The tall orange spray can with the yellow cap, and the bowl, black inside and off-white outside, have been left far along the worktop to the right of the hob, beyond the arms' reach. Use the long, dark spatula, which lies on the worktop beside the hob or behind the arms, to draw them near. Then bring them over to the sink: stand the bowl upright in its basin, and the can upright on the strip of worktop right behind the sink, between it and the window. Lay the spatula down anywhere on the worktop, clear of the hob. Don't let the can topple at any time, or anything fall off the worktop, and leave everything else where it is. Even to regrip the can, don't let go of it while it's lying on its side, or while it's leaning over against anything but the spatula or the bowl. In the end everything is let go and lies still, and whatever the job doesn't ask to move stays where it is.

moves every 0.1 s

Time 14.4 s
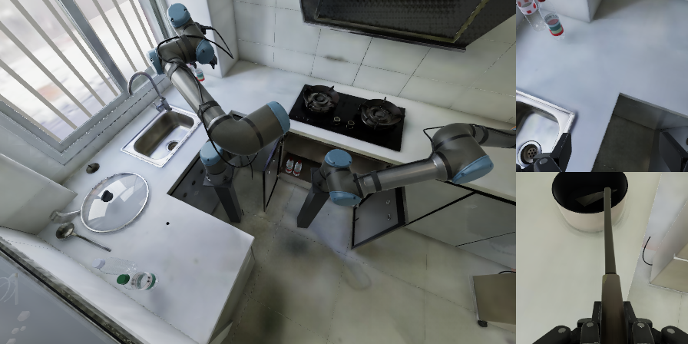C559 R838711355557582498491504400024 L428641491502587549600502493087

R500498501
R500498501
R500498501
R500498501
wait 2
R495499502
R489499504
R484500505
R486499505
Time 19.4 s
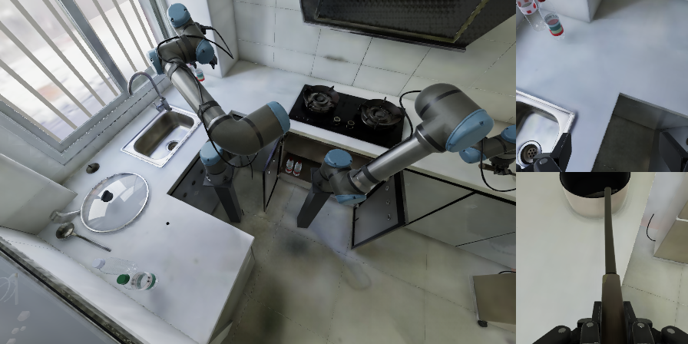C559 R782710376557582498491503400024 L428641491502587549600502493087

R486500505
R486500505
R485500506
R486500505
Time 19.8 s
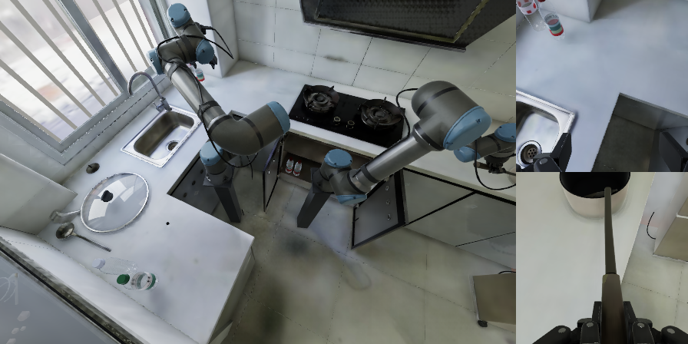C559 R776710378557582498491503400024 L428641491502587549600502493087

R486501506
R486501505
R485500506
R486500505499499500490
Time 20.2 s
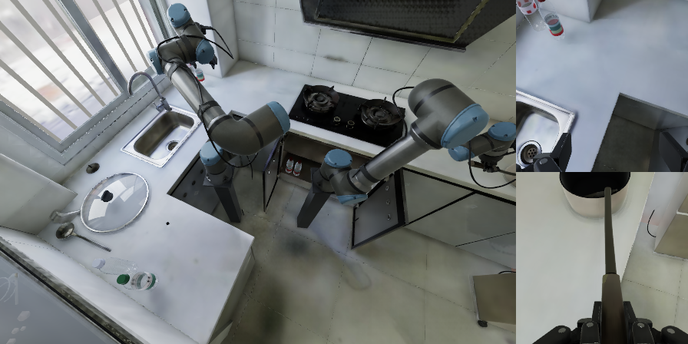C559 R771710380557582498491503400024 L428641491502587549600502493087

R497484503
R508468501
R517455500
R517455500
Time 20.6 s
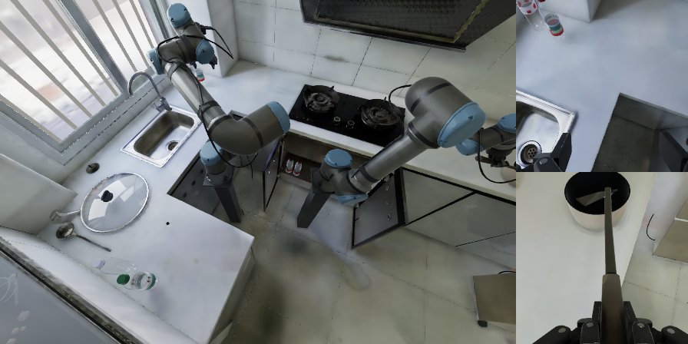C559 R774699381557582497492502400024 L428641491502587549600502493087

R521457505501498497490
R525459509501497495490
R531462518501494491490
R536465523501493490490
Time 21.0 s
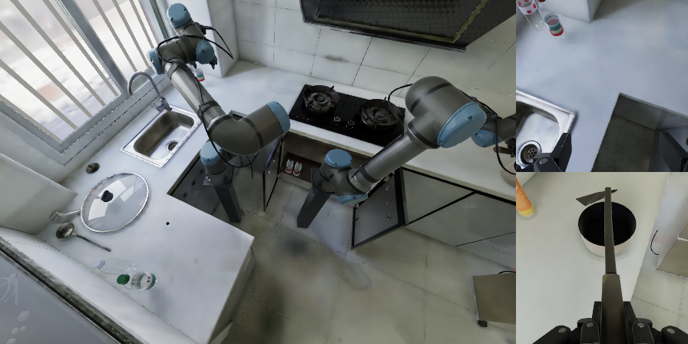C559 R783684385563577501497504400024 L428641491502587549600502493087

R538468529501491488490
R539467529501492488490
R539468529501491488490
R540467529501491488490
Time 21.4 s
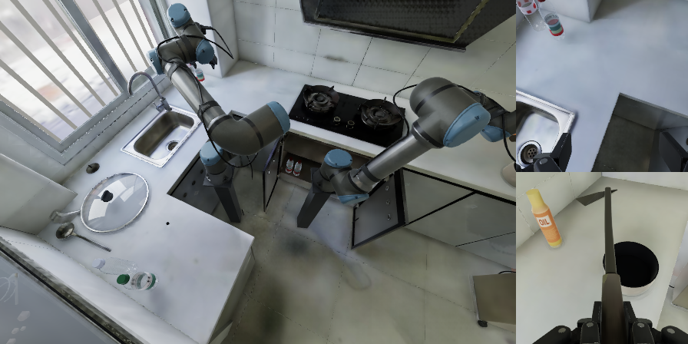C559 R797671395574567509508505400024 L428641491502587549600502493087

R539468529501491489490
R539468529501492488490
R525480519501495493490
R512493509500497497490
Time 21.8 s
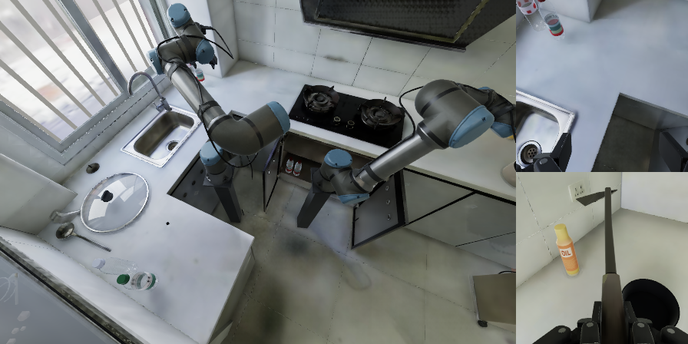C559 R808661403580557516517504402024 L428641491502587549600502493087

R500503501
hold
R501502500
hold
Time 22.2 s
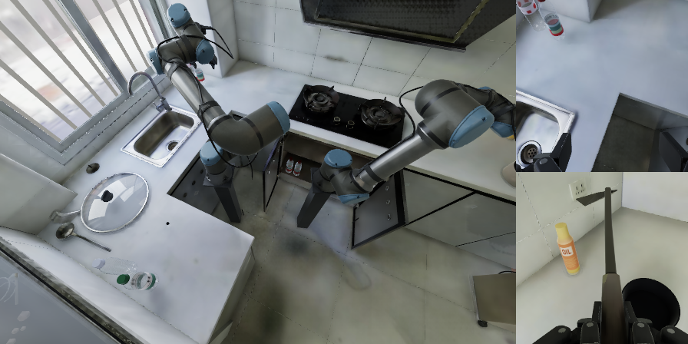C559 R808661403580557517518504402024 L428641491502587549600502493087

hold
R501503500
R501503500
R500502500
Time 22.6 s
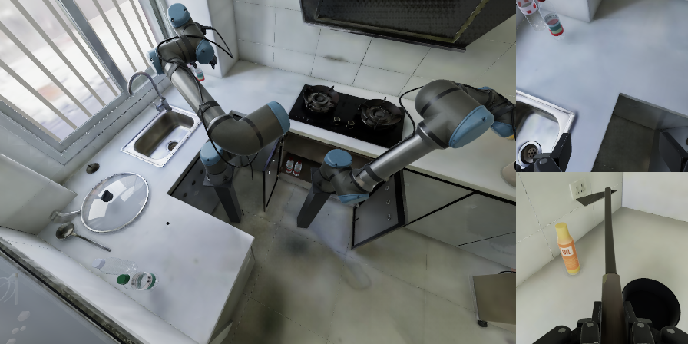C559 R809661403580557517518504402024 L428641491502587549600502493087

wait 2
R505501503
R517501511500500499490
R535502524500499498490
R548505536500498498490
R555508544500497498490
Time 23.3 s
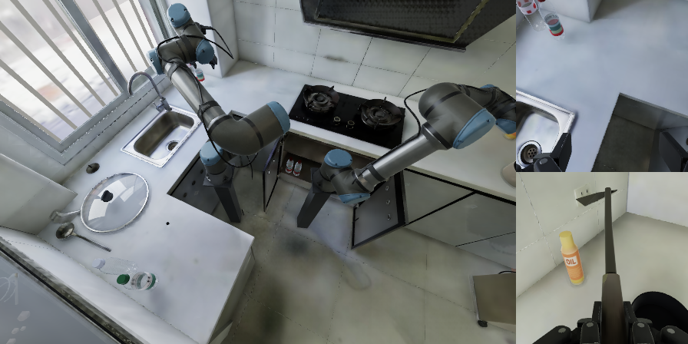C559 R821661412581556518519504402024 L428641491502587549600502493087

R555512547500497497490
R551514547500497497490
R542515542500497497490
R531514535
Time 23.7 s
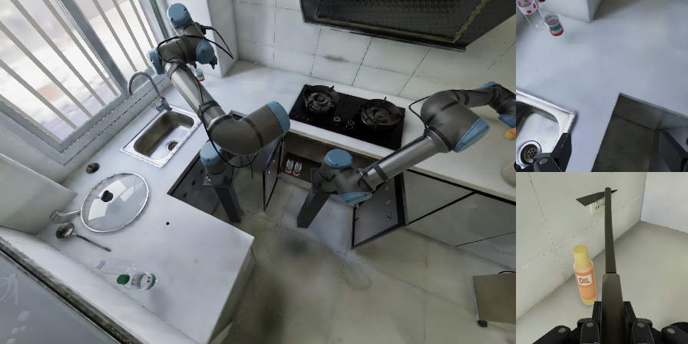C559 R838665428582552521523503403024 L428641491502587549600502493087

R519512522
R509506511
R503503502
R501502501
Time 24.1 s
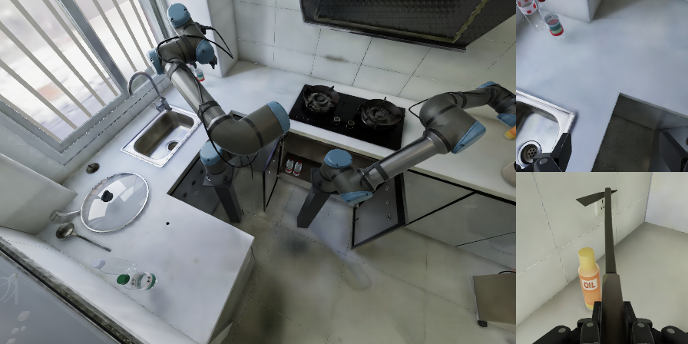C559 R842667432583552522524503403024 L428641491502587549600502493087

R500502500
R500502500
hold
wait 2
R505536502499500503490
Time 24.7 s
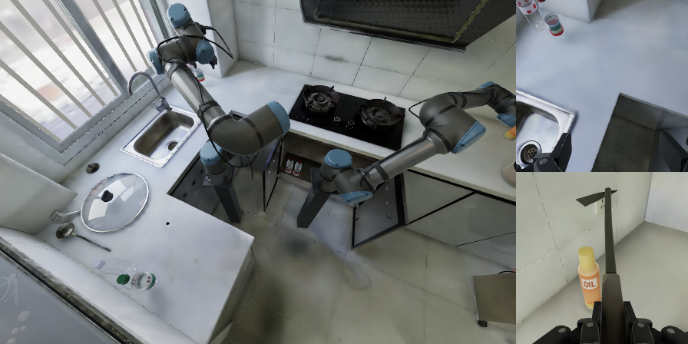C559 R842668432582552522524503403024 L428641491502587549600502493087

R510618504497499511490
R509612504497499511490
R503647502497499515490
R497619498497500512490
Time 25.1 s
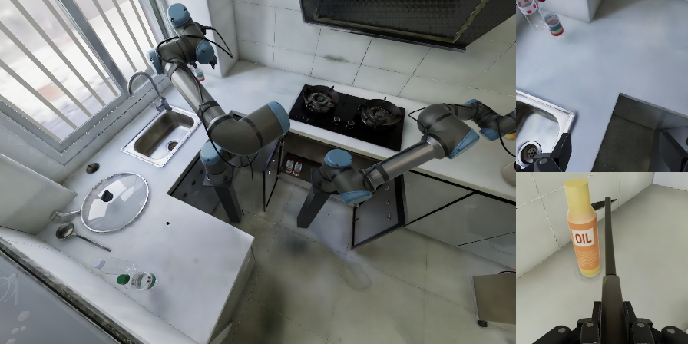C559 R844710434574564520524503403024 L428641491502587549600502493087

R497602498498500510490
R498530498
R500504499
R500503499
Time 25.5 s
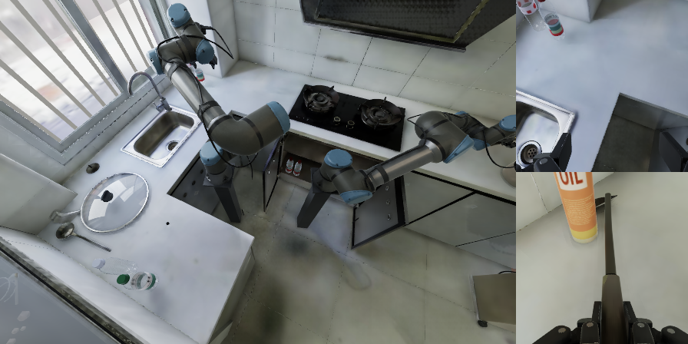C559 R843726433570568520524503403024 L428641491502587549600502493087

R500503499
R499503499
R499503499
R500502499
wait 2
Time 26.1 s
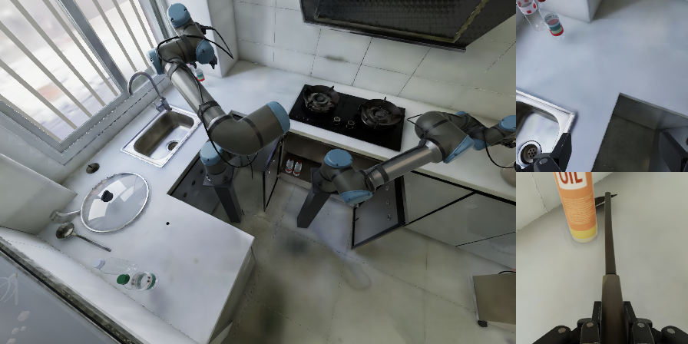C559 R843726433570568520524503403024 L428641491502587549600502493087

hold
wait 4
R495504501503499500490
R490507502506498500490
R485509502509498500490
